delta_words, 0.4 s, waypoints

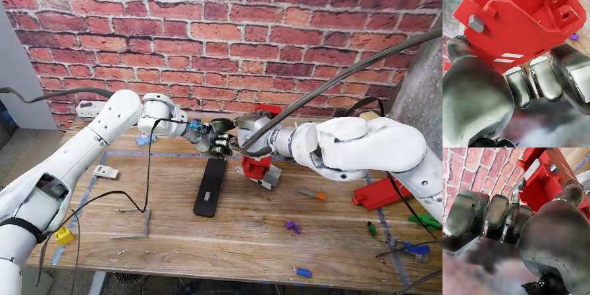R 96 504 499, 25 62 74, 96 -4 -29, 93, tips -13 -110 247, -12 -221 248, 12 -136 156, 36 -137 150, 50 -146 133. L 86 574 586, 100 -7 -3, 7 99 9, 83, tips -51 126 231, -53 226 226, -16 150 130, 6 152 125, 21 163 111. Camera 880, 0 74 68, 100 0 0

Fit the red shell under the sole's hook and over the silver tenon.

R right 1 down 8 away 5 tipaway 0 open 2t500500500i500500500 L right 0 tipaway 0 close 43t500500500i500500500
